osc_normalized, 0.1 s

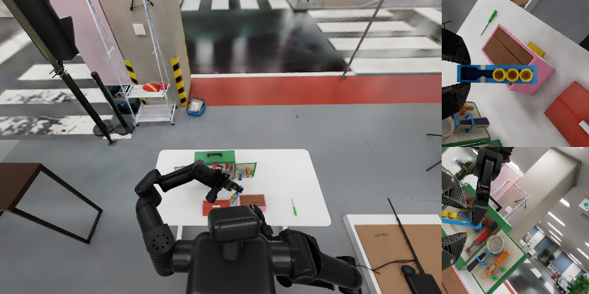R 292 -127 215, 93 35 7, 29 -64 -71, 35. L 407 -63 203, 20 -54 -82, 73 64 -25, 25. Camera -114 14 1263, 62 3 -79, 2 -100 -2

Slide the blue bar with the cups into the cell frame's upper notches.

[0.005, -0.001, 0.000, 0.000, 0.000, 0.000, 0.26, -0.014, -0.027, 0.036, -0.030, -0.007, 0.044, 1.00]
